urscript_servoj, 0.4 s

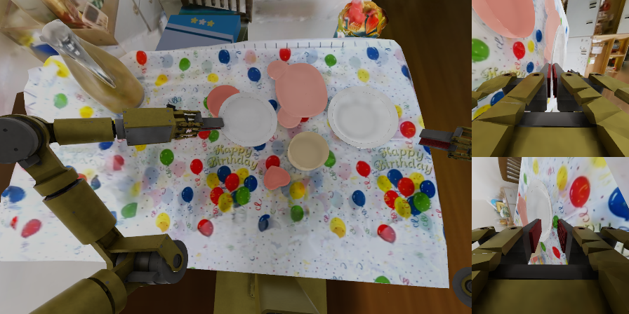R joints -74 93 -68 114 48 -108 -148, 497 -339 81, 43 69 -58, -28 -51 -81, 25. L joints -113 -106 73 -112 -46 113 -32, 492 196 144, 27 -85 -45, 14 -43 89, 3. Camera 292 105 621, 24 8 -97, 6 -100 -7
servoj([-1.2858, 1.6184, -1.1848, 1.9811, 0.8291, -1.8806, -2.5865]) # right
rq_move(177) # right
servoj([-1.9722, -1.8566, 1.2805, -1.9526, -0.7958, 1.9684, -0.5584]) # left
rq_move(247) # left

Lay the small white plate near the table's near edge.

servoj([-1.3343, 1.6394, -1.1814, 1.9636, 0.8579, -1.7934, -2.5923]) # right
rq_move(179) # right
servoj([-1.8238, -1.9872, 1.6031, -2.0172, -0.6663, 1.8288, -0.6354]) # left
rq_move(255) # left
